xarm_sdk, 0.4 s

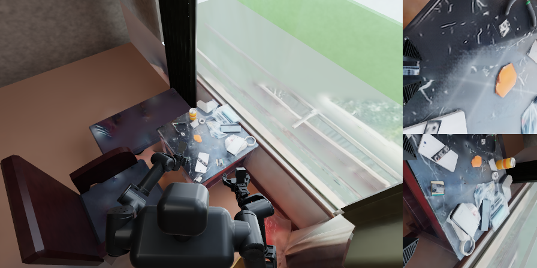R 368 -247 228, 80 8 -60, 12 -99 3, 94. L 548 52 29, 52 -17 -84, -32 -95 -1, 26. Camera -100 -40 1354, 54 -1 -84, 2 -100 3
right.set_servo_cartesian([368.0, -247.3, 228.1, 177.2, -53.0, 9.0])
right.set_gripper_position(850)
left.set_servo_cartesian([548.5, 51.6, 28.9, -179.6, -33.2, -19.0])
left.set_gripper_position(236)

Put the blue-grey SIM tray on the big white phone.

left.set_servo_cartesian([549.2, 52.4, 14.1, -179.5, -33.2, -19.0])
left.set_gripper_position(209)
